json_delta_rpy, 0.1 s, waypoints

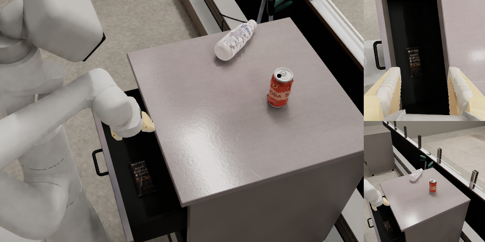R 257 -49 31, 23 31 -92, 97 -18 19, 75. Camera 111 -797 1018, 22 58 -78, 93 -36 0

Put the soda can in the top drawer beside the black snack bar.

{"arm": {"position": {"x": 13.7, "y": -1.0, "z": 11.2}, "rotation": {"roll": 1.6, "pitch": -0.3, "yaw": -2.1}, "grip": 0.46}}
